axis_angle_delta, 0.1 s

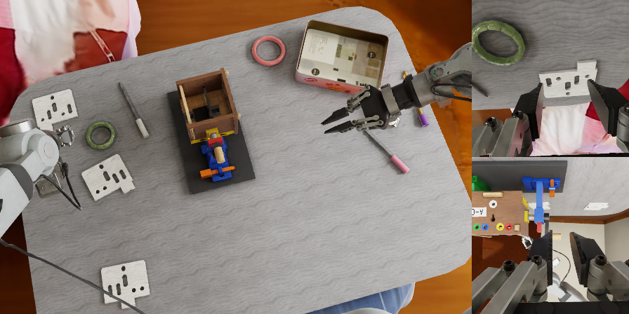R 471 -231 201, 1 90 -44, -100 1 -1, 19. L 640 327 118, 52 1 -85, -2 100 -1, 41. Camera 106 63 1254, 31 -9 -95, -26 -97 0

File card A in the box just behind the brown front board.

right position: 0.0 0.0 0.0; gripper: 1.9
left position: 0.9 1.9 -1.2; rotation: -0.16 0.82 0.55 1.0
